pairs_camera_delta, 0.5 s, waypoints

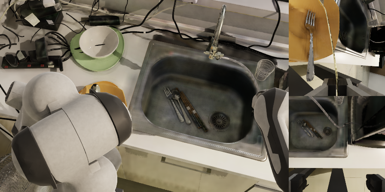R 403 59 956, 0 40 92, 97 24 -10, 78. L -193 87 1134, 74 35 57, 67 -35 -65, 3. Camera 1415, 0 -46 -89

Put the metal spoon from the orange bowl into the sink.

R: grip=+1 | L: position x=+174 y=-57 z=+54 rotation rx=+0.0 ry=-16.9 rz=+5.9 grip=-3
